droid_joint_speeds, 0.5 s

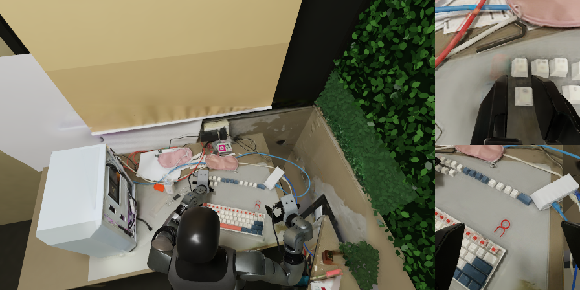R joints -9 -46 -47 -39 9 80 76, 241 -266 195, 71 36 -60, 42 -91 -5, 82. L joints -49 12 -26 20 -50 39 41, 395 46 27, 74 -4 -67, -4 -100 1, 21. Camera -83 -43 1145, 52 3 -85, 7 -100 1

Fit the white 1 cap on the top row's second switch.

[0.00, 0.00, 0.00, 0.00, 0.00, 0.00, 0.00, 0.00, -0.01, -0.01, 0.00, 0.02, 0.01, -0.01, -0.01, 0.75]
